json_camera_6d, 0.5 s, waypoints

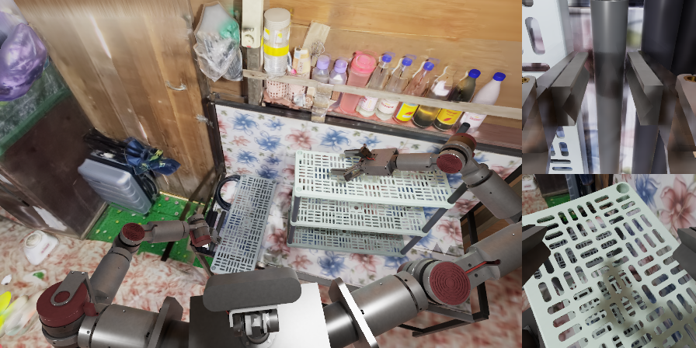R 266 -41 1031, -62 -3 78, 59 -68 44, 82. L -232 330 1450, 5 44 89, -97 -18 14, 29. Camera 1407, -2 -56 -83
{"right": {"position": [0.266, -0.041, 1.031], "rotation": [-0.519, -0.734, -0.438, 0.588, -0.678, 0.440], "gripper": 0.082}, "left": {"position": [-0.232, 0.330, 1.450], "rotation": [-0.226, 0.877, -0.424, -0.973, -0.182, 0.142], "gripper": 0.029}}

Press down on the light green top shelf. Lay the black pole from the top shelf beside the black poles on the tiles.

{"right": {"position": [0.266, -0.041, 1.031], "rotation": [-0.520, -0.734, -0.437, 0.588, -0.678, 0.440], "gripper": 0.082}, "left": {"position": [-0.234, 0.311, 1.409], "rotation": [-0.227, 0.877, -0.423, -0.973, -0.183, 0.142], "gripper": 0.028}}
